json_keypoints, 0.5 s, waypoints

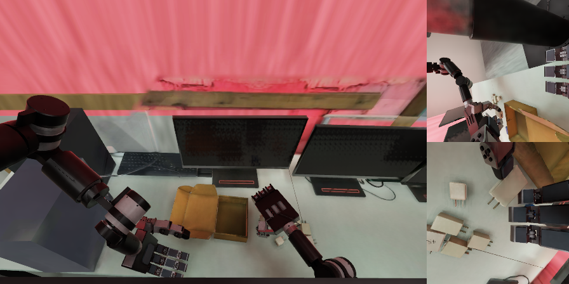R 381 -205 60, -2 -25 -97, -97 23 -4, 23, tips -113 -67 129, -107 -110 129, -71 -111 124, -49 -130 117. L 247 99 156, -12 -99 1, -54 6 -84, 114, tips -111 42 144, -161 175 129, -136 197 129, -109 215 122. Base. Camera 43 -1 883, 69 1 -73, 0 -100 0
{"right": {"points": [383.5, -174.1, 175.6, 402.0, -209.4, 60.4, 360.1, -199.7, 58.8], "thumb": [-113.1, -66.6, 129.5], "index": [-107.5, -109.6, 128.9], "middle": [-70.6, -111.4, 124.1], "ring": [-48.5, -130.3, 117.4]}, "left": {"points": [261.3, 218.3, 154.7, 211.4, 102.9, 99.2, 283.2, 95.4, 212.1], "thumb": [-110.9, 41.6, 144.0], "index": [-161.4, 174.9, 129.3], "middle": [-136.2, 197.0, 129.3], "ring": [-108.8, 214.9, 121.7]}, "base": [0.0, 0.0, 0.000]}

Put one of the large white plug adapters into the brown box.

{"right": {"points": [390.2, -95.7, 199.5, 432.4, -134.8, 92.1, 392.9, -127.1, 81.8], "thumb": [-113.2, -66.6, 129.5], "index": [-107.5, -109.7, 129.0], "middle": [-70.9, -111.8, 124.2], "ring": [-48.7, -130.5, 117.5]}, "left": {"points": [261.4, 218.3, 154.8, 211.3, 103.0, 99.2, 283.3, 95.3, 212.1], "thumb": [-111.6, 41.4, 144.0], "index": [-161.2, 174.7, 129.4], "middle": [-136.1, 196.8, 129.3], "ring": [-108.7, 214.9, 121.8]}, "base": [0.0, 0.0, -0.001]}
